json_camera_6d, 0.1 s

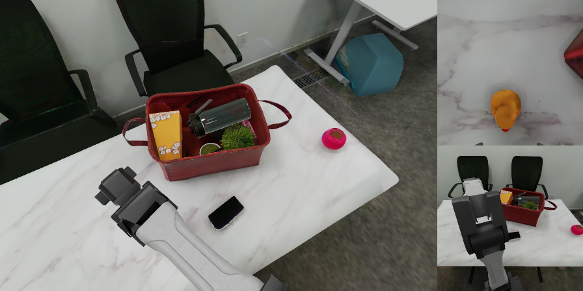R -156 205 616, -27 28 92, 62 -68 39, 63. Camera 775, 0 -51 -86
{"arm": {"position": [-0.156, 0.205, 0.616], "rotation": [-0.735, -0.678, -0.010, 0.623, -0.680, 0.386], "gripper": 0.063}}

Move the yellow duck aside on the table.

{"arm": {"position": [-0.153, 0.220, 0.627], "rotation": [-0.767, -0.637, 0.074, 0.607, -0.684, 0.404], "gripper": 0.065}}
